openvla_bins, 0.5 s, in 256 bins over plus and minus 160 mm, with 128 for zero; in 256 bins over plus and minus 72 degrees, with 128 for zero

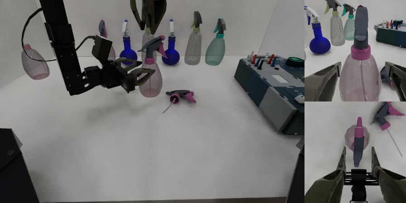R -14 -204 419, 1 81 59, 57 48 -67, 44. L -21 -104 487, 83 -30 46, 55 48 -68, 68. Camera 310, -1 -80 -60

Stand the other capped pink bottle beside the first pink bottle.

128 128 128 128 128 128 169 135 124 134 128 128 128 255
